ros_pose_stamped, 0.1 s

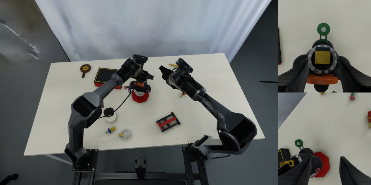R 316 -170 278, 59 -3 -80, -60 -68 -42, 37. L 397 -26 212, 47 -19 -86, -37 -93 0, 39. Camera -161 4 934, 53 -2 -85, -5 -100 -1
right_pose: {position: {x: 0.3160, y: -0.1705, z: 0.2784}, orientation: {x: -0.869, y: 0.384, z: -0.291, w: 0.114}}
right_gripper: {position: 0.0372}
left_pose: {position: {x: 0.3971, y: -0.0262, z: 0.2119}, orientation: {x: 0.947, y: -0.184, z: 0.257, w: 0.049}}
left_gripper: {position: 0.0392}

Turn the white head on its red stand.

right_pose: {position: {x: 0.3161, y: -0.1706, z: 0.2785}, orientation: {x: -0.869, y: 0.384, z: -0.291, w: 0.113}}
right_gripper: {position: 0.0371}
left_pose: {position: {x: 0.4052, y: -0.0261, z: 0.2015}, orientation: {x: 0.947, y: -0.187, z: 0.257, w: 0.050}}
left_gripper: {position: 0.0395}
